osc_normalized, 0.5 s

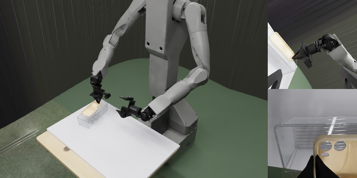R 553 -181 99, -1 0 -100, 97 22 -1, 3. L 606 102 260, 14 -99 1, -45 -6 89, 89. Base. Camera 1543 1089 1305, -61 -56 -56, -68 74 0

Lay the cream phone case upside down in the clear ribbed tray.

[0.007, -0.003, -0.133, 0.001, 0.001, -0.005, 1.00, 0.000, 0.000, 0.000, 0.000, 0.000, 0.000, -1.00, 0.000, 0.000, 0.000]
